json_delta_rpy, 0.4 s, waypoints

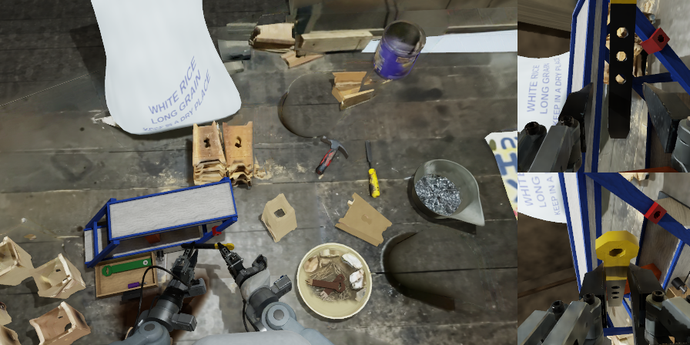R 418 81 249, 78 52 -36, -36 -11 -93, 18. L 420 160 241, 90 -32 -30, -35 -11 -93, 39. Camera 68 -4 1494, 43 -3 -90, -5 -100 1

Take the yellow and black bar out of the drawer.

{"right": {"grip": 0.04}, "left": {"position": {"x": -9.0, "y": 3.7, "z": 3.7}, "rotation": {"roll": 0.3, "pitch": 0.3, "yaw": 0.0}, "grip": 0.41}}
